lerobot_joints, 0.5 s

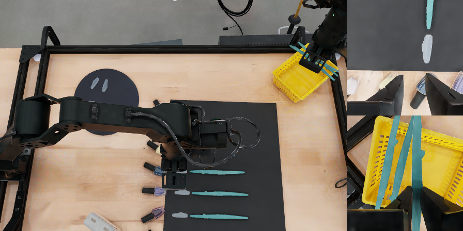R joints -66 100 75 -66 0 148, 284 -336 106, -3 -2 -100, -83 56 2, 6. L joints 4 128 104 -68 0 5, 19 37 63, -1 3 -100, -100 2 1, 18. Camera -192 23 887, 37 2 -93, 1 -100 -2
{"right_j1.pos": -65.5, "right_j2.pos": 100.4, "right_j3.pos": 75.4, "right_j4.pos": -65.9, "right_j5.pos": 0.0, "right_j6.pos": 148.2, "right_grip.pos": 8, "left_j1.pos": 4.1, "left_j2.pos": 127.6, "left_j3.pos": 104.2, "left_j4.pos": -67.9, "left_j5.pos": 0.0, "left_j6.pos": 4.5, "left_grip.pos": 23}

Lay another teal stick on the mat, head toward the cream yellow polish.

{"right_j1.pos": -65.1, "right_j2.pos": 99.7, "right_j3.pos": 76.6, "right_j4.pos": -67.6, "right_j5.pos": 0.8, "right_j6.pos": 110.0, "right_grip.pos": 2, "left_j1.pos": 5.1, "left_j2.pos": 126.2, "left_j3.pos": 103.1, "left_j4.pos": -68.2, "left_j5.pos": 0.0, "left_j6.pos": 5.7, "left_grip.pos": 23}
